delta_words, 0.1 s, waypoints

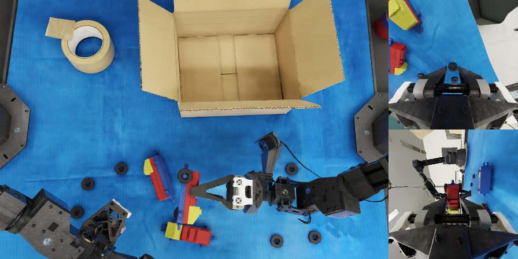R 21 650 27, -100 2 8, 2 100 1, 31. L -167 750 -59, -2 100 2, -60 1 -80, 27. Camera 789, 2 98 21, 100 -2 0

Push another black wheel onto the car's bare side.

R right 0 tipnear 1 close 14 L right 20 up 84 tipnear 1 tipright 1 close 11
